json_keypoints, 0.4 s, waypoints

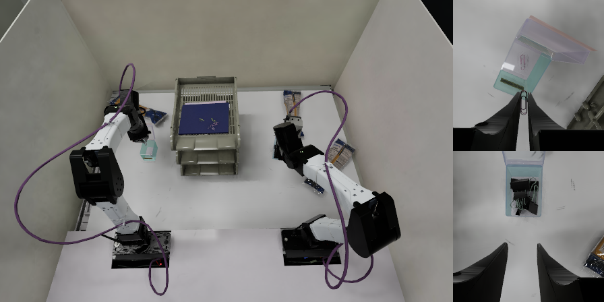R 308 -228 141, 71 -13 -69, -17 -99 1, 29. L 388 328 121, 38 14 -91, 38 -92 2, 7. Camera -169 -6 968, 50 0 -86, -2 -100 -1
{"right": {"points": [222.6, -211.9, 223.9, 312.4, -203.4, 141.0, 303.9, -251.8, 141.5]}, "left": {"points": [341.7, 311.9, 230.2, 392.9, 315.9, 121.0, 382.6, 340.6, 120.3]}}

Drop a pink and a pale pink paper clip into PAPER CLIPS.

{"right": {"points": [222.9, -210.9, 223.4, 312.9, -203.4, 140.8, 304.1, -251.4, 141.2]}, "left": {"points": [347.9, 317.2, 205.4, 394.5, 325.7, 94.7, 385.4, 345.5, 94.5]}}
